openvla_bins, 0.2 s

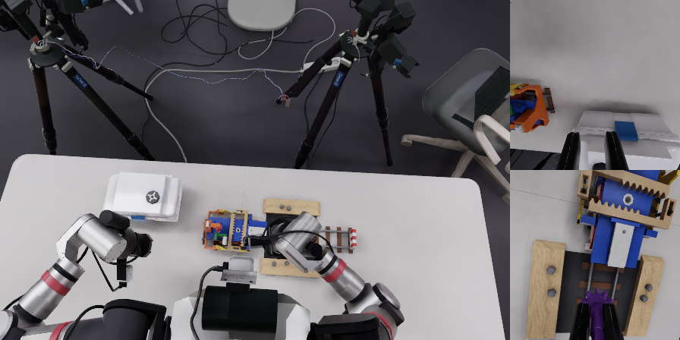R 71 223 1222, -18 21 96, -9 -98 20, 10. L -348 229 1143, 12 29 95, -99 -4 14, 21. Camera 1358, -1 -37 -93

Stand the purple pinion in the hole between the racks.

86 119 129 113 125 145 0 128 128 128 128 128 128 60
